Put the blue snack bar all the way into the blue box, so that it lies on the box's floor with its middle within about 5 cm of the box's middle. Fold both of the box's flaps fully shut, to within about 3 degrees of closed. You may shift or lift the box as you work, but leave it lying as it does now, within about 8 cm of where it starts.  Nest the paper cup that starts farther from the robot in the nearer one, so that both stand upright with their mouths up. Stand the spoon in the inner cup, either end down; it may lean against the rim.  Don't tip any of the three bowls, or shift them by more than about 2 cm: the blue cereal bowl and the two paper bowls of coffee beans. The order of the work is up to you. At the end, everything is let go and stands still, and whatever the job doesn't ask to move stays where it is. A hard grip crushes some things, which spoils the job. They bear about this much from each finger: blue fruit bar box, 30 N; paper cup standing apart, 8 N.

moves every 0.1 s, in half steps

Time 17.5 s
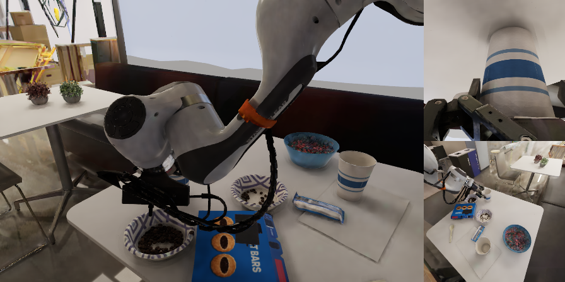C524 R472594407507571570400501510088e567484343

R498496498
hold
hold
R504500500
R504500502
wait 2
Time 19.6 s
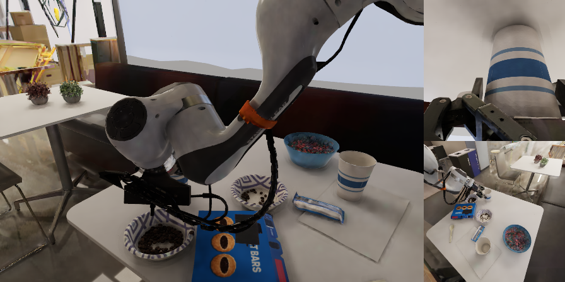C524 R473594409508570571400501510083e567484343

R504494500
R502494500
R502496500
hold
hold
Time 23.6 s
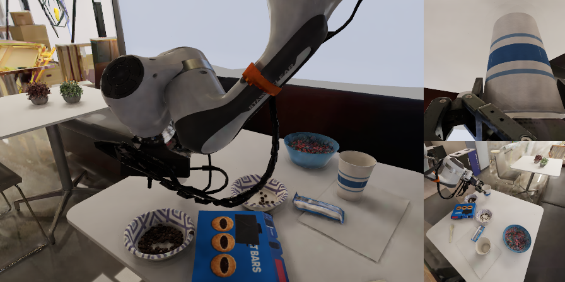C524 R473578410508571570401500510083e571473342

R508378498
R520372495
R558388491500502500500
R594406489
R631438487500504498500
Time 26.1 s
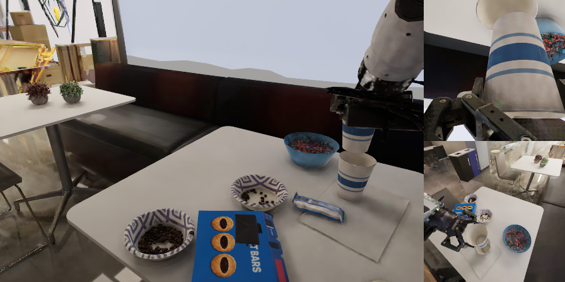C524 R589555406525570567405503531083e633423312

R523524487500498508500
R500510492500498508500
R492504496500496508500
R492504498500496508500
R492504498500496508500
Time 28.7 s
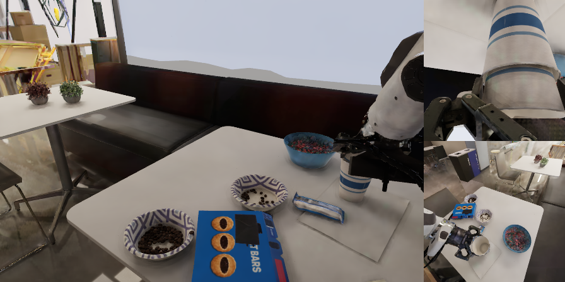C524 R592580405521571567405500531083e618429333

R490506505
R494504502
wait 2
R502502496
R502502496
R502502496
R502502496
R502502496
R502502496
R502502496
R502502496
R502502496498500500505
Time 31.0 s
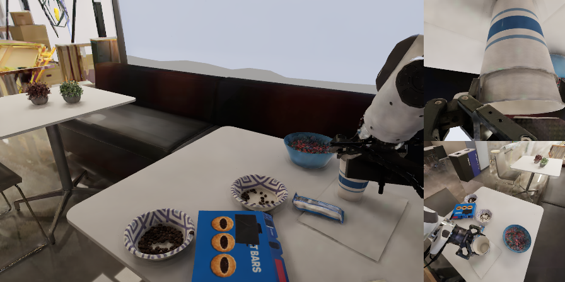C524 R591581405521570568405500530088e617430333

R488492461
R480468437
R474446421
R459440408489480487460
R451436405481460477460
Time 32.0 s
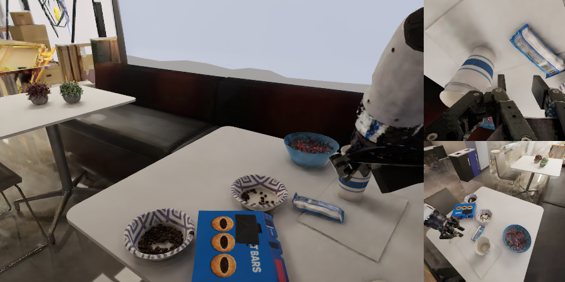C524 R572576374515586549406527481033e623424317

R433502416455422454494
R429502418455422454500
R425506418453420453500
R429510420453420451500
R429516418453422449500
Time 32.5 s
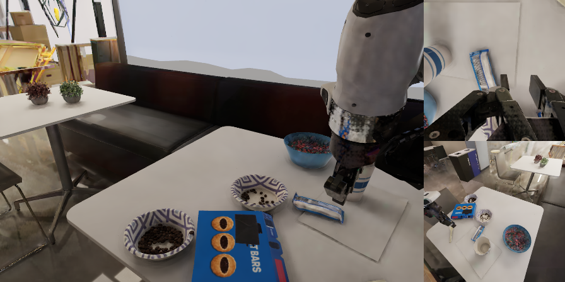C524 R559576357518594529437534430030e619425316

R429518416451422447500
R429520412451422447500
R429522412449422447500
R429524412449424447500
R437540417451430449500
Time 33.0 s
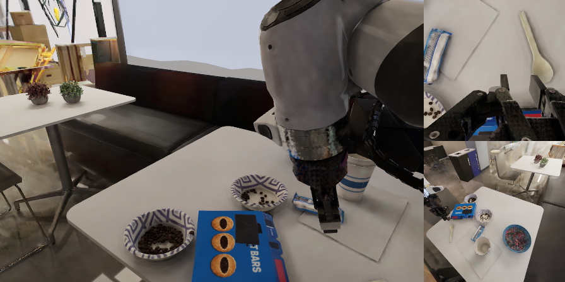C524 R546578340534593515488520403030e606431321

R448556423453434451500
R477586445464452462500
R504608464474468469500
R515584485485482479500
R512550501495488484500
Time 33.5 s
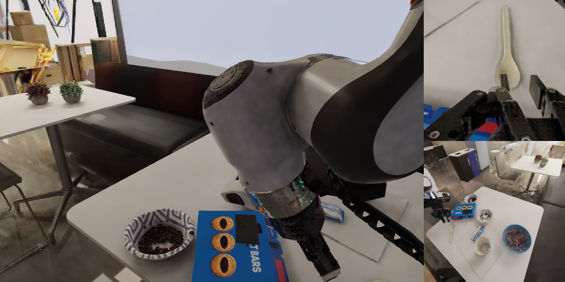C524 R544592330547588507514500401030e590442329

R499520510500492492500
R493500514502494496500
R495494514504494496500
R499494514504494496500
R503496512504496496500
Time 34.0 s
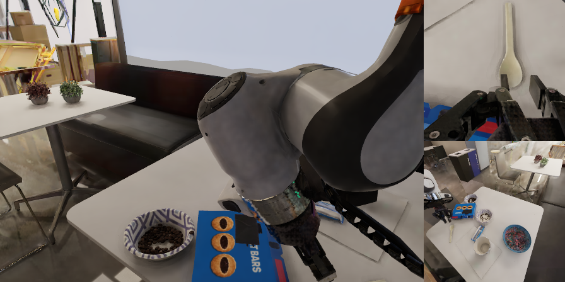C524 R543594331548588507516499401030e588444330

R504498506504496496500
R504498504
hold
hold
hold
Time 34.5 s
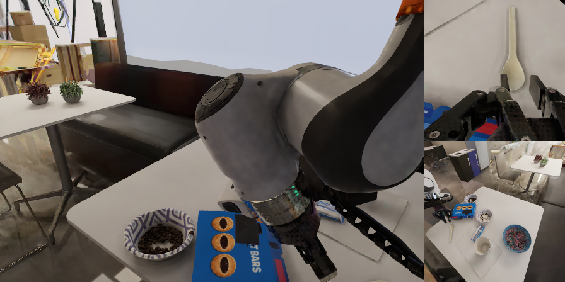C524 R544594332549587509518500402030e587444330

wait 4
R522518503
R546536505
R566554506
R578564506
R570562502
R558554501498504504500
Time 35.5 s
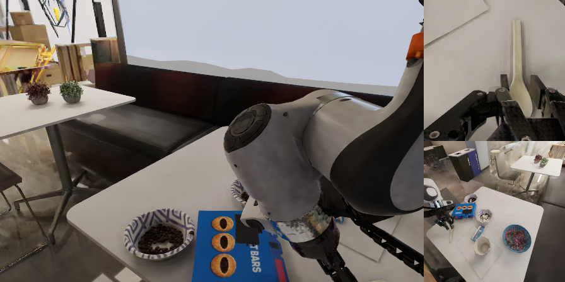C524 R555603334551585510519500402030e586446332

R540544498498504506500
R528538496498504506500
R516524495498504506500
R510514493498504506500
R504508494500504506500
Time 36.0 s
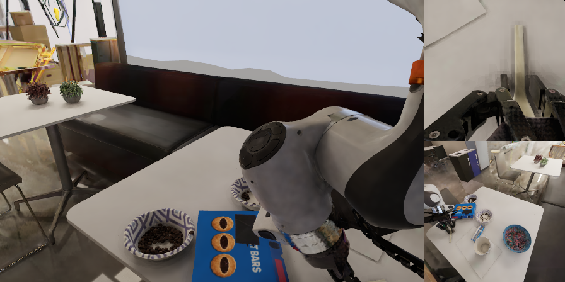C524 R559608335551585509519500402030e584448333

R504504494500504506500
R504504494500504506500
R504504494498504506500
R504502496
R504500498
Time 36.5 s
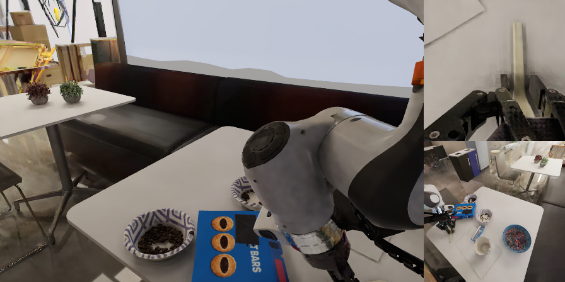C524 R558608334550586509518500402030e584448334

R504500498
R504500498
R504500498
R504500498
R504500498
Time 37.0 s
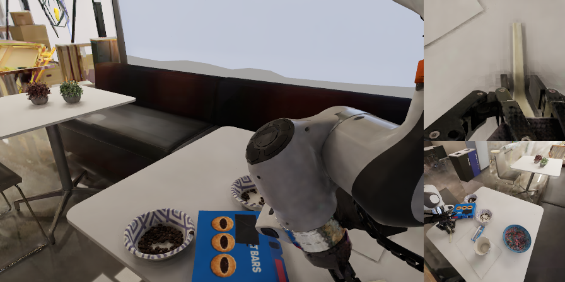C524 R559608334549587508517500401030e585448334

hold
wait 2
R502500498500498498470
R502500498500498498470
R500496498502498498474
R500496500502500498483
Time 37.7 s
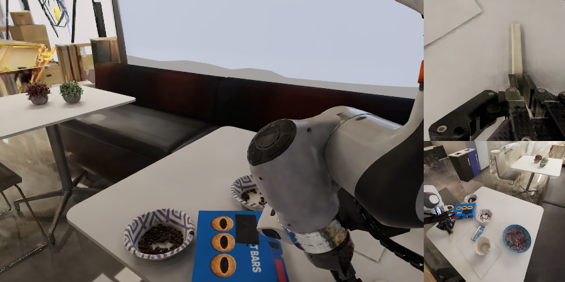C524 R559608334549587508517500402012e586447334

R498496500500500500488
R498496500500500498488
R498496500500500498488
R498496500
R498496500
hold
R498496500
R503454512506510504490
R507410524514520507490
R516370537523534513490
R525342549529544516490
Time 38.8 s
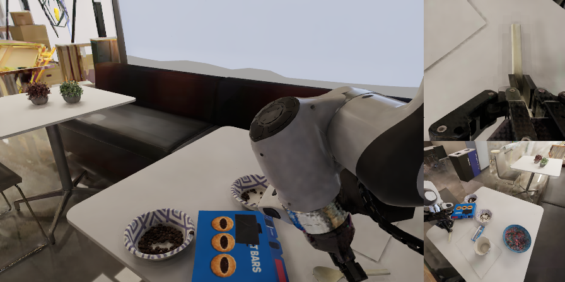C524 R559599337547588509507506400012e592441331

R540338564537558524490
R550344575544568528490
R559368585550578531490
R563390589552582533490
R561412591552586535490
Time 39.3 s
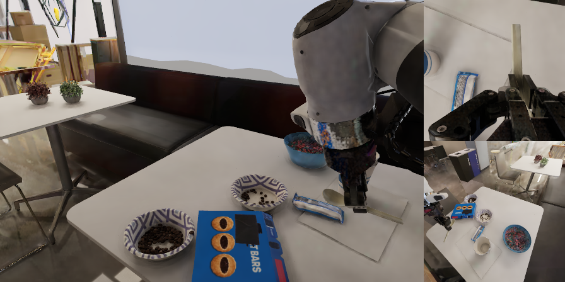C524 R567576353539591516460532414012e615427318

R555428591552584537490
R551438597554582539490
R549442597556582539490
R547444598556582539490
R545442598556582539490
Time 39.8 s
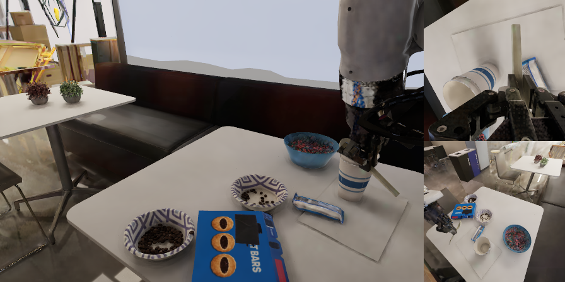C524 R577565371532590529417541462012e629423310

R543442598554582539490
R544442600554582539490
R544442600554582537490
R544444600554582537490
R542448600554580537490
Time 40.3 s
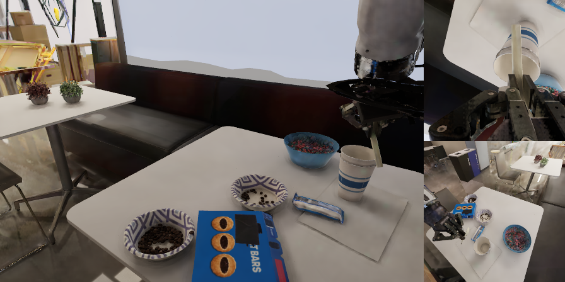C524 R587555390533584542406524525012e634423305

R538450604554578535490
R534480604542558528490
R530508603529542520490
R514522573515522513490
R499524546507510510490
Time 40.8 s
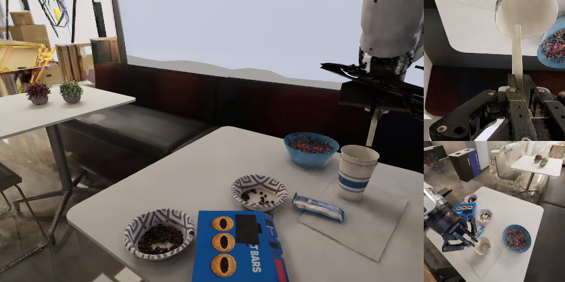C524 R596552405537578550418502558012e632423308

R485518527500504506490
R481508517
R483502515
R485502513
R487502511
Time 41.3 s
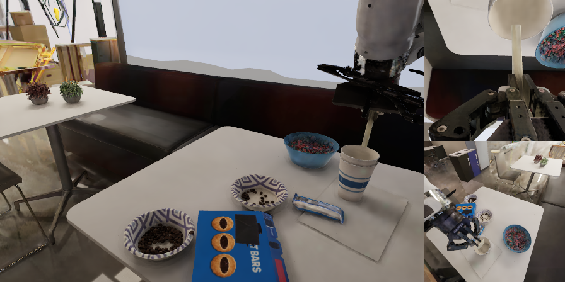C524 R595553407537579550419501559012e631423311

R490504509
R496504504
R500502502
hold
hold
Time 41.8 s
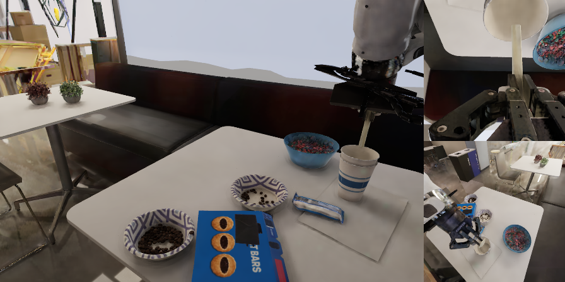C524 R594554408536579549419500559012e630423313

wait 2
R500526498
R502554498
R502586498
R504608496
R502616498
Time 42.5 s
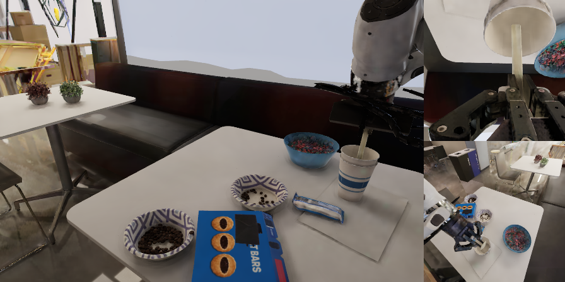C524 R595564407536578551418500558012e627425321

R498616502
R494596506
R494578508
R494548508
R494526508
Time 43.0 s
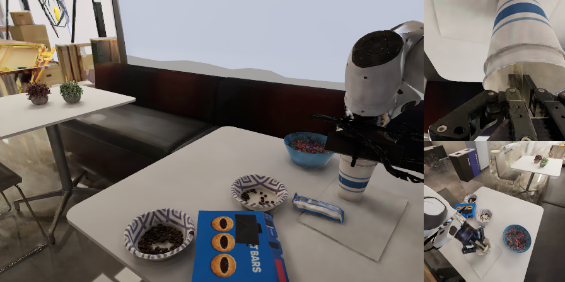C524 R595579407536579550419501558012e621429335

R494510506
R496502504
hold
hold
hold
hold
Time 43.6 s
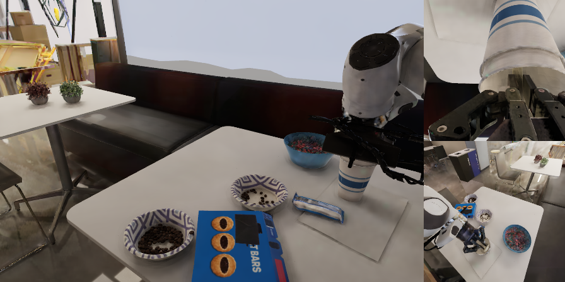C524 R594580408536579550419500559012e620430337

R500500500500500500514
R500500500500500500512
R500500500500500500512
hold
hold
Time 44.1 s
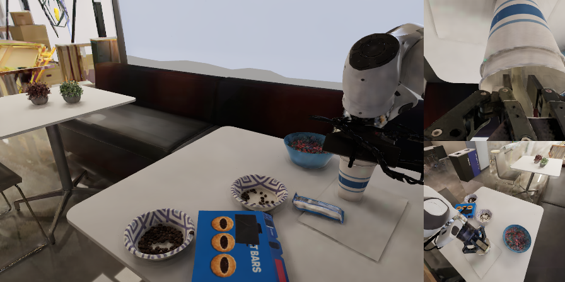C524 R595580408536579549419500559024e620430336

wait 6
R491470486
R480442473
R472414460
R473392447500498498500
R471400444492474494536
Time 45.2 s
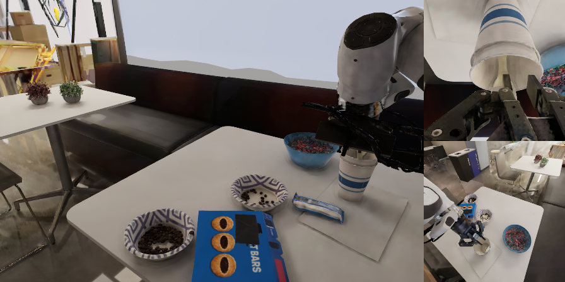C524 R587572405534580549418499557026e622427329

R469416444481452489536
R465450452471430488533
R462478460463418488523
R460498466459412488514
R458508472457408488506
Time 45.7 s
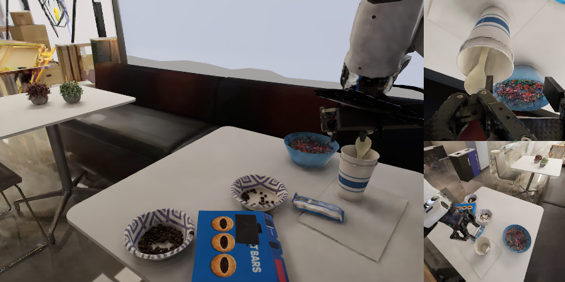C524 R578565399517588545402511514060e627424318

R455512474457406488500
R449514475457404488500
R445520475457404488500
R443526475457402488500
R439532477455402488500
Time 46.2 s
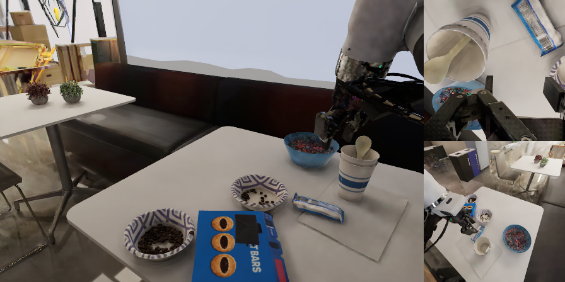C524 R570567396503596528410515459061e626425321

R437538481455400490500
R437552483455402490500e448526567
R439566483455404488500e440534579
R449594483461420490500e429546596
R455618484469438492500
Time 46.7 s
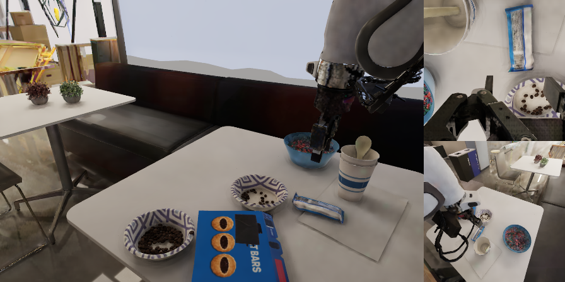C524 R561576394499600508443506418061e619428330

R469598486478462495500
R479566489486480497500
R484530495492490500500
R486506497496496500500
R490496497
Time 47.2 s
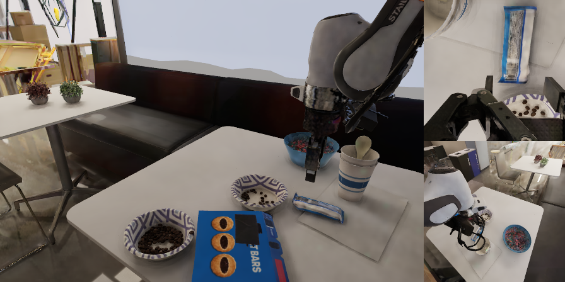C524 R559586394500600501453501412061e613434341

R492494494
R496496492
R502498494
R506498496
R508498498
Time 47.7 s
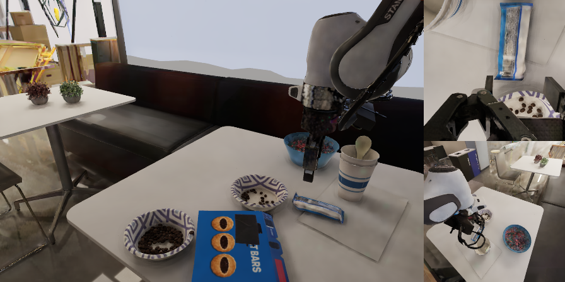C524 R558586393500600500454500411061e612434340

R506498500
R504496500
hold
hold
hold
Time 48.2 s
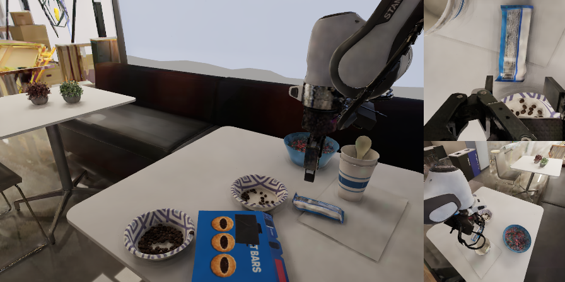C524 R558586393500600500453500411061e612434340

hold
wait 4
R498530496500498500500
R494560494
R494588496500496500500
R492608500
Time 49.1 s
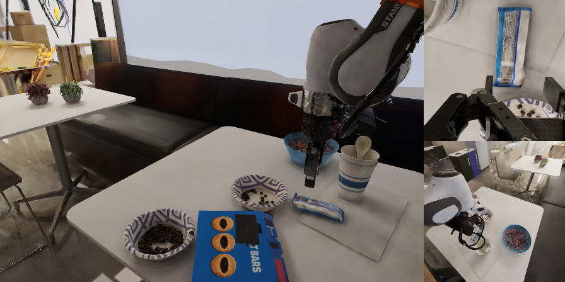C524 R559591391501600499454499411061e610436342

R490608507
R489600513
R487584515
R485572515
R485552513
